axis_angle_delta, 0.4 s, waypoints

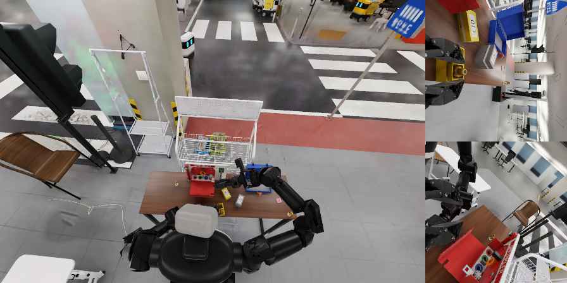R 373 -67 398, 3 86 -50, 69 -38 -61, 33. L 295 -109 103, 18 -95 -26, -98 -18 0, 32. Camera -45 -56 1357, 62 2 -79, 5 -100 1

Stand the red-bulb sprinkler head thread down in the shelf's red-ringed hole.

right position: 0.0 0.0 0.0; rotation: -0.64 -0.05 -0.77 0.1; gripper: 3.4
left position: 0.1 -0.6 -0.3; rotation: 0.93 -0.22 0.29 0.3; gripper: 3.2
